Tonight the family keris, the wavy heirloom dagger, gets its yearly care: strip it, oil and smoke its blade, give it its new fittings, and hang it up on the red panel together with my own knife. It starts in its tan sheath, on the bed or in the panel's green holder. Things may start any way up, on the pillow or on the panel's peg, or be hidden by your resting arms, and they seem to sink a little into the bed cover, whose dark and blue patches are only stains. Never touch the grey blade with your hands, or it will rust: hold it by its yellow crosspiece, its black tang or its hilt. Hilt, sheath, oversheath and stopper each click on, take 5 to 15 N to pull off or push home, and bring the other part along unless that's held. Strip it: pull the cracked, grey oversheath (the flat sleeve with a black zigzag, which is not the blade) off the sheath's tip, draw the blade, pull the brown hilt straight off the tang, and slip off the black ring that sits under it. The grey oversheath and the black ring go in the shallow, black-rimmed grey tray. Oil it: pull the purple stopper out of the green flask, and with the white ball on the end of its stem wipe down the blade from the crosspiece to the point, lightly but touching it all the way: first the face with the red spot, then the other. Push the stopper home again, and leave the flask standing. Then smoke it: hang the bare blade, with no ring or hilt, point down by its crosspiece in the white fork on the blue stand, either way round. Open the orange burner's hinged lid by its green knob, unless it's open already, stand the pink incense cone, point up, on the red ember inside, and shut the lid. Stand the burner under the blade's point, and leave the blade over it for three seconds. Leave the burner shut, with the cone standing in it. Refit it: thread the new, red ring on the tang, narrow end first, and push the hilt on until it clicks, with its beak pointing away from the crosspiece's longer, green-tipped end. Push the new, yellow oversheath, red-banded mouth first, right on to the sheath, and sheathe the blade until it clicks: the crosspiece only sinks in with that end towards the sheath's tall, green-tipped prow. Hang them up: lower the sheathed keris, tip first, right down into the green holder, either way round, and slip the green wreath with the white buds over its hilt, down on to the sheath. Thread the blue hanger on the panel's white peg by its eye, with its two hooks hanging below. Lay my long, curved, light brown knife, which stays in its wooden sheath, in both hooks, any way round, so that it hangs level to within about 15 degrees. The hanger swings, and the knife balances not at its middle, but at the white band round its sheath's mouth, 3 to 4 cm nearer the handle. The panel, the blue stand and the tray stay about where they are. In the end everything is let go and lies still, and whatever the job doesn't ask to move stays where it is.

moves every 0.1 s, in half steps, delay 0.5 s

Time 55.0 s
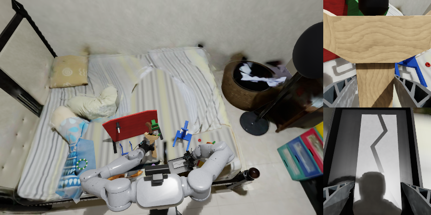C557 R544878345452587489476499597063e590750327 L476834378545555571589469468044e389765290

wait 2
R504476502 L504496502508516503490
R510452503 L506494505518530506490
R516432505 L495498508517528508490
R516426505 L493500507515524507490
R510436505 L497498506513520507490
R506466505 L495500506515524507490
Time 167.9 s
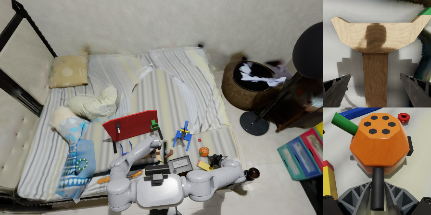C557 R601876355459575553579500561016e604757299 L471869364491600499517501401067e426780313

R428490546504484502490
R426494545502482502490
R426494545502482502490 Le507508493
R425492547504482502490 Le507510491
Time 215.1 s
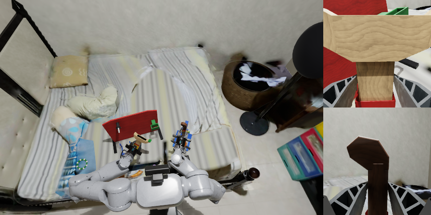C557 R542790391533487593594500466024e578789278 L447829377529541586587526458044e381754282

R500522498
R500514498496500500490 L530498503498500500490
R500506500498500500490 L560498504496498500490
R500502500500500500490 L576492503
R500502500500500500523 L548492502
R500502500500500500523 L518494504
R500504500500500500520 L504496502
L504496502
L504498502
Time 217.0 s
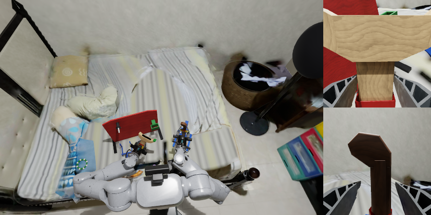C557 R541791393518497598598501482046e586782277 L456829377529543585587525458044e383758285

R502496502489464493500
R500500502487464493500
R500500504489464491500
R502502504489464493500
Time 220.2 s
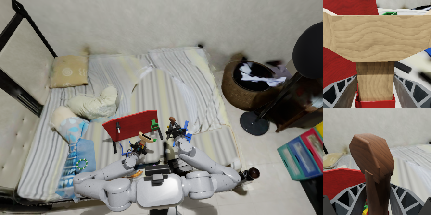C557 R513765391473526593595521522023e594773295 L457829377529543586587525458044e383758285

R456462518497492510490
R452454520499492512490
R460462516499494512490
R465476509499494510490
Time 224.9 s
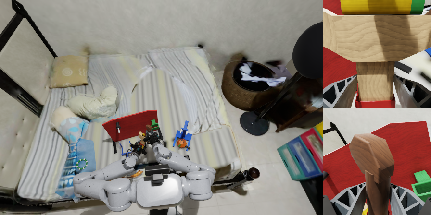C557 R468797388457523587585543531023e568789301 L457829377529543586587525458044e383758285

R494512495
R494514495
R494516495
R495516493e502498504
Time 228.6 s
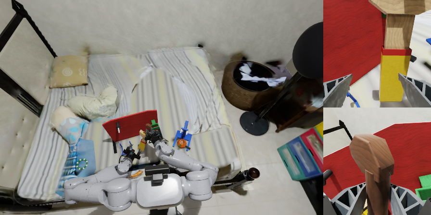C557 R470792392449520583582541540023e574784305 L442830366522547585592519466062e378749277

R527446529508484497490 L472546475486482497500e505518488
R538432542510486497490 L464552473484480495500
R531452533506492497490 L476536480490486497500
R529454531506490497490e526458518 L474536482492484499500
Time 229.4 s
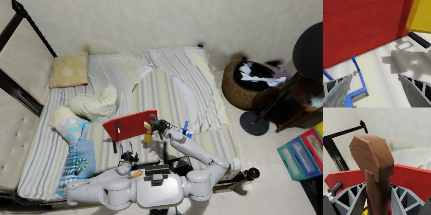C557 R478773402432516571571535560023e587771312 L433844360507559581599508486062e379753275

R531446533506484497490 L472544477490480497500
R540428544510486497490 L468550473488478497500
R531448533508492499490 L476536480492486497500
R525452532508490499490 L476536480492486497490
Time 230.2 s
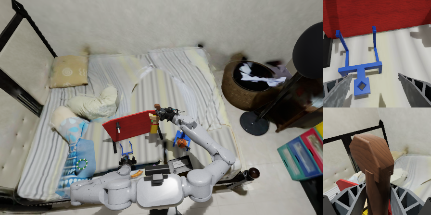C557 R488754412418513556557528577023e592759319 L424857354492567574600501510062e382759275

R498490518 L491512489e503508488
R487502515 L495508489
R485504513 L497508490
R489500511 L495508491
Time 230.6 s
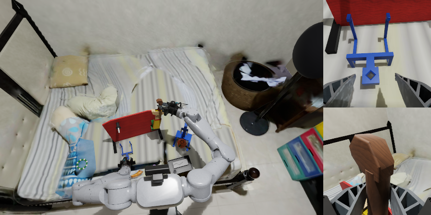C557 R491746417413512547549524584023e590755323 L419863351485570570598500522053e383761275

R493498511 L495508491
R493498509 L495508491
R493500509 L497506492
R493500509 L497506492
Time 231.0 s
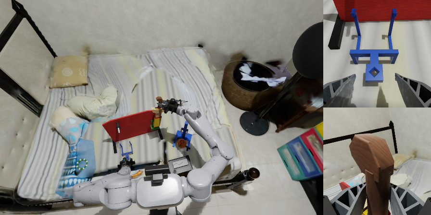C557 R489746420412513546548523585023e588754326 L419864351484570569597499523053e384762274

R495498510 L497506492
R497496506 L497506494
R500496504 L497504494
R502496502 L497504494
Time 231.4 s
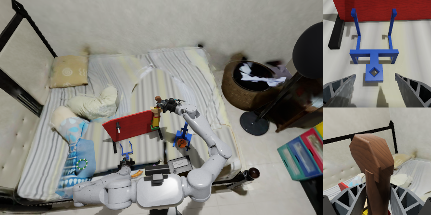C557 R487747421412513546548523585023e586754328 L419864351484571569597500523053e384762274

R504496502 L497504494
R504496502 L497504494
R504496502 L497504494
R504496502 L497504494
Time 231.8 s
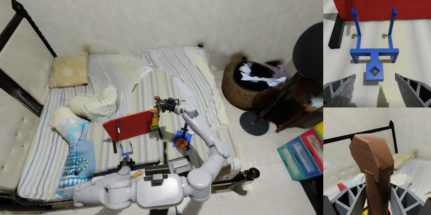C557 R486747422412512546548523585023e585755328 L419864351484571569597500523053e384762274

R504496502 L496502496
R502496502 L498502498
R502496502
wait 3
R496502498 L495520514
R490508495500496500490 L491538531
R491518493 L494538540
R496526498 L494530540
R502528500 L497520530
R502532500 L498512524
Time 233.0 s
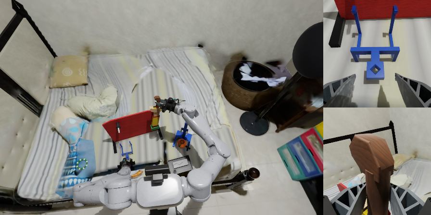C557 R487747422413512547548523584023e585755328 L418866351483572568597500523053e385763274

R489534487504500496490 L503504514502500500460
R476536476507500491490 L503500510502500500460
R467542467509498489490 L503498506500500498460
R469546469509498489490 L501498506500500498470
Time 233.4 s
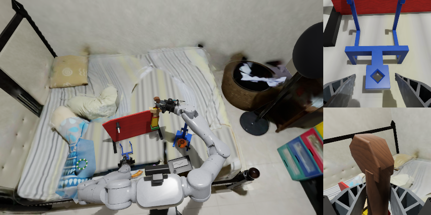C557 R486750421412512545547522586023e585756328 L416873356483572568597501523053e388768277

R471560469509500489490 L502498504502500500470
R471566469509500489490 L502498504502500500470
R478578476505500488490 L502498502
R486578483505500490490 L504498502
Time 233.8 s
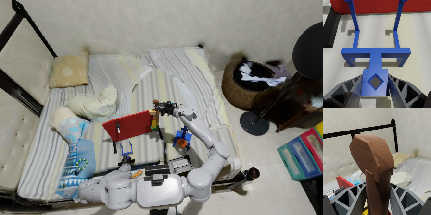C557 R483756418412514546548516586023e585758327 L416874358483572568597501523030e389769278

R489568489505502494490 L504498502
R493572493502502496490 L504488502
R495576493e492512497 L504476502
R497568494500500496490e494508499 L498474502
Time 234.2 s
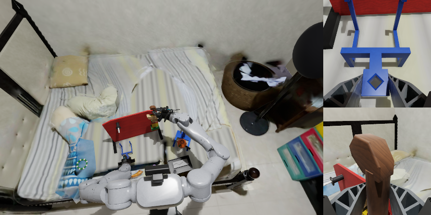C557 R478768414414517548549506587023e585760325 L416874358483571568597501524030e389769278

R498560496 L495454508
R496558500 L497432512500502502490
R496560498 L497428516
R496546496 L496426520501508510490e481468488
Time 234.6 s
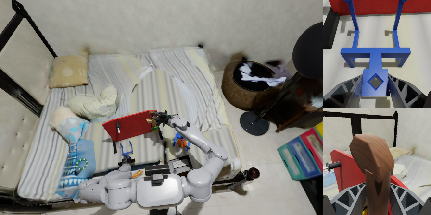C557 R477783412415519549550501587023e584764323 L417872357484572568597500523030e387767277

R496532496 L496424522498516518490e481468488
R496526496 L498432520501516514490
R496516496 L496432520501514514490
R496508496 L496424524499514516490
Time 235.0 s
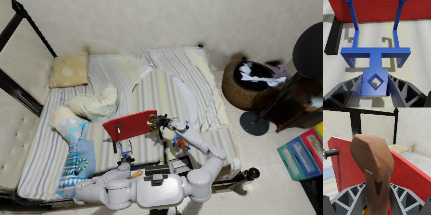C557 R477793413415519549550500586023e582766323 L417863358484572567597501522030e384762276

R496504498 L499420528501516516490
R496504498 L497422528501516516490
L496422526498516518490
L495422528501514516490
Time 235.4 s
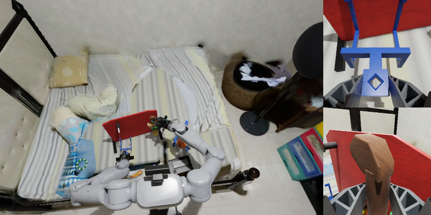C557 R477797412415519549550501586023e581767323 L416851360483572567598513511030e381756275

L498450520495540538490
L499478510486566561490
L498496502481572571490
L498496504483572571490e499498508
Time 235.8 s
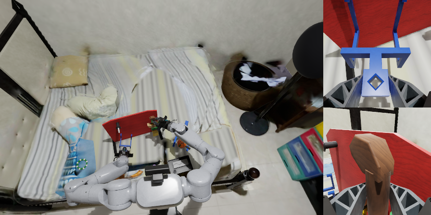C557 R477797412415519549550501586023e580767323 L416837364482572567597525499030e378750275

L502496504482572569490
L502498502482570569490
L502496504484572569490
L502496504481576571490
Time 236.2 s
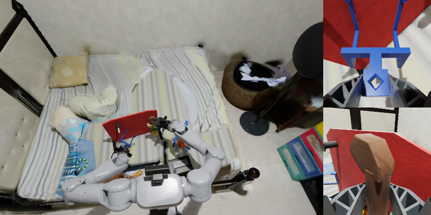C557 R476798412415519549550501586023e580768323 L416831366481571568572557460030e377746276

L498494504481580577490
L497492508480584583490
L495494506480588589490
L495494506480590591490
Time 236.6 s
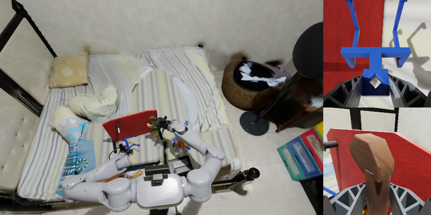C557 R476798412415519549550501587023e580768323 L416831365482571568510570430030e377744280

L493464511484562565490
L494436520493530533490e492484479
L500426526501516516490e491488469
L496430520499514514490
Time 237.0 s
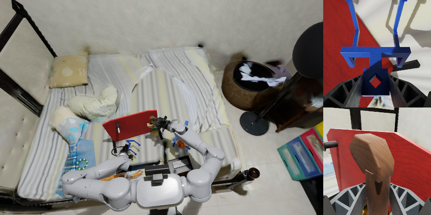C557 R476798412415519549550501587023e580768323 L417831365483571568443550434030e377739284

L496428518496516518490
L496424524501514516490
L498426524501514514490
L496432522499514516490
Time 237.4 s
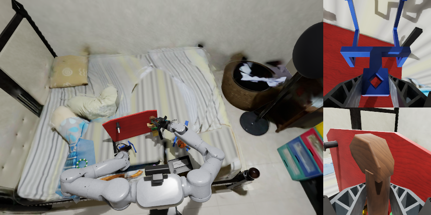C557 R476798412415519549550501587023e580768323 L416821368482572567412519456030e376735284

L496436524501512514490
L498456518501508508490
L494472522
L492480523502502504490
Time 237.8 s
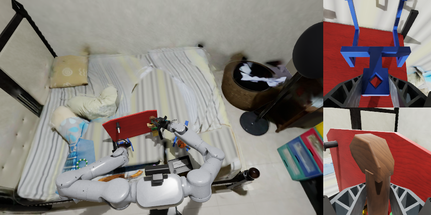C557 R476798412415519549550501587023e580768323 L415809371481572567406508466030e375732281

L493480528
L498484524
L498486520
L499488516500502502490
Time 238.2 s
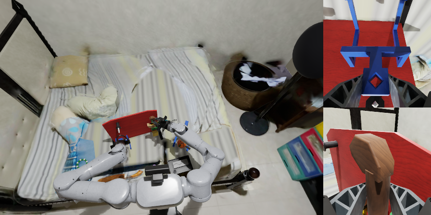C557 R476798412415519549550501587023e580768323 L415802373481571567405503470030e375731280

L501488514
L499488516
L499490514
L499490514
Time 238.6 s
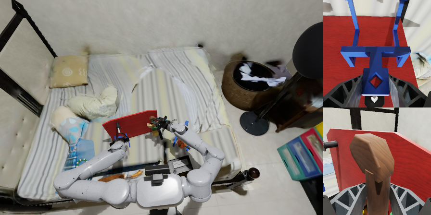C557 R476798412415519549550501587023e580768323 L414800377480571568405501470030e375730281

L501490510
L501492508
L503494506
L504494504
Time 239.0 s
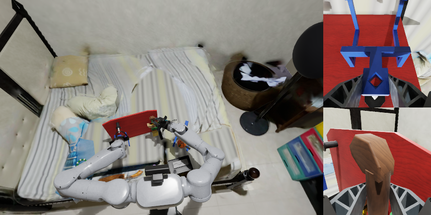C557 R476798412415519549550501587023e580768323 L413799379480571567404500471030e375730282

L502494504
L502494504
L502494504
L502494504
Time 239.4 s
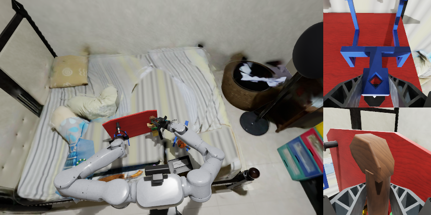C557 R476798412415519549550501587023e580768323 L413799380480571568404501471030e375730283

L502494504
L502494504
L502496502
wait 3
R500500500500500500523 L499496510
R500500500500500500523 L496494520500502498490
R500500500498500500520 L492494523
L490498523
L494500522
L494500522
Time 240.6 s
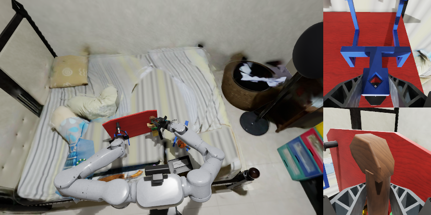C557 R476797412415519549550501587033e580768323 L413798382481571568404501472030e375730283

R523496486 L494500524
R545492474 L494500524
R567494472 L494500520
R573496471 L494500518
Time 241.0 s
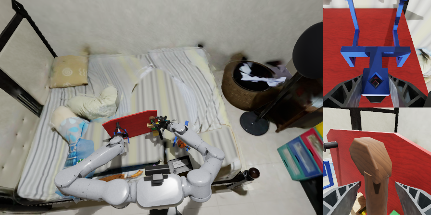C557 R476797412415519549550501587045e581767323 L412798385481571568404501472030e376730285

R569496474 L495500516
R570498480 L497500510
R574498485
R573500489
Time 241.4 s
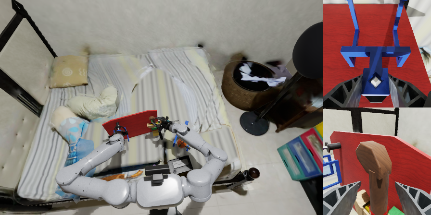C557 R482795408415519548550502587045e586765319 L411798390481571568404501472030e376730287

R551502493
R541502496
R537500493
R539502496
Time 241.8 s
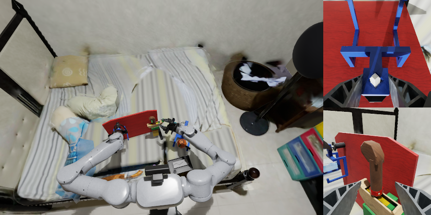C557 R495793404415519548550502587045e595761313 L410798391481571568404501472030e377730289

R533502495
R526502496
R522502498
R518502498
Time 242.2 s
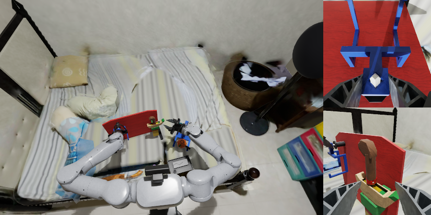C557 R504793403415519549550501587045e599757309 L410798392481571568404501472030e377730289

R516502499
R514504499
R514504499
R516504499
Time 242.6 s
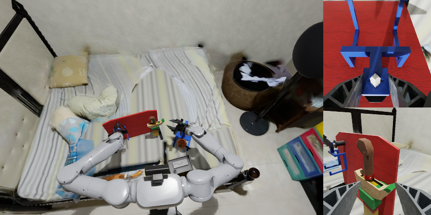C557 R509792402415519549550501587045e601755307 L410798392481571568404501472030e377730289

R514504499
R510504501
R506504501
R506504503
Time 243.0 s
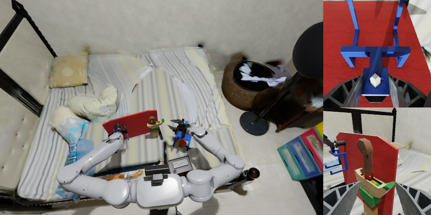C557 R511792401415519548550501587045e602754307 L410798392481571568404501472030e377730289

R506504503
R504502500
R504502500
R504502500
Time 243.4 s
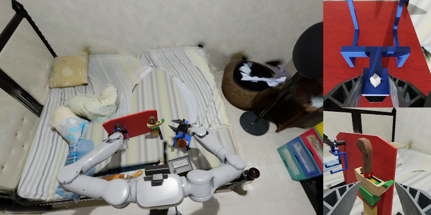C557 R512792401415519549550501587045e603754306 L410798392481571568404501472030e377730289

R504502500
R504502500
R504502500
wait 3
L500500498500500500519
L500500498500500500519
L500500500500498500517
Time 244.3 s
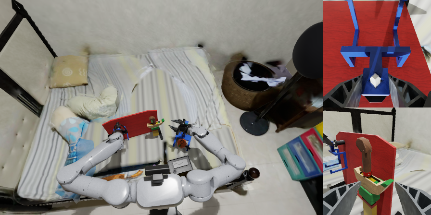C557 R513793401415520549550501587045e603754306 L410798392481571568404501472031e377730289

hold
hold
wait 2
L506478476
L512456455
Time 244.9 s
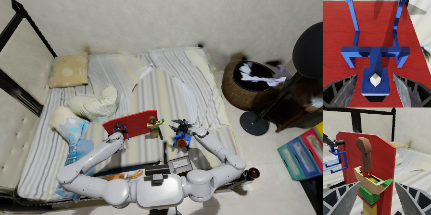C557 R513793401415520549550501587045e603753306 L410798392481571568404502472048e377730289

L484466458505494492500
L453488470507484485500
L428514477508476481500
L427526483508476479500
L441528485503482484500
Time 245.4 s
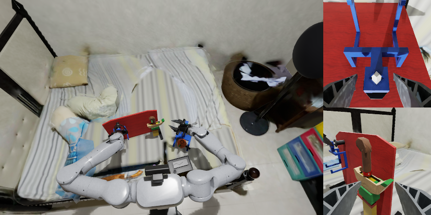C557 R513793401415520549550501587045e603753306 L412794387481571568404501471048e376729285

L442534481501482486500
L438536480506480482500
L436536478503480484500
L438538474503482484500
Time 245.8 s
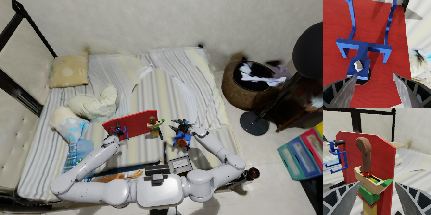C557 R513793401415520549550501587045e603753306 L402793384482568571410517460048e374728276

L438540472506480482500
L437542468503480484500
L439542468503482484500
L437544466506480482500
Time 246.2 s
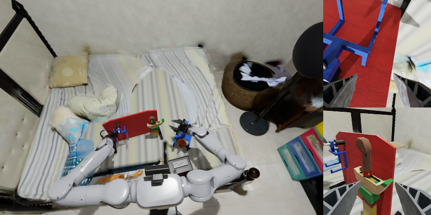C557 R513793401415520549550501587045e603753306 L391799381481568570418528451048e374728269

L435544464504480482500
L460528474510458459500
L481512486516434433500
L496504496519428425500
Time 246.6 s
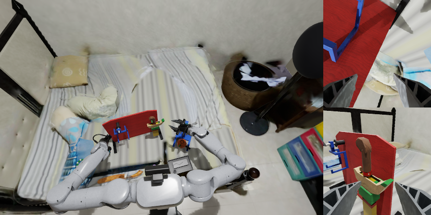C557 R513793401415520549550501587045e603753306 L381805378482567572429541443048e374728264

L496498498521428426500
L496500498521428426500
L494500497521428426500
L492500497521428426500
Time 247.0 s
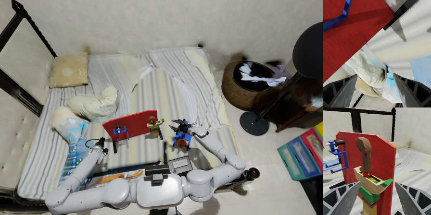C557 R513793401415520549550501587045e603753306 L373811374481567571466564431048e374727262

L492500495521426426500
L476518480515452451500e501488494
L459534466508478479500e501486490
L442552449501484486500
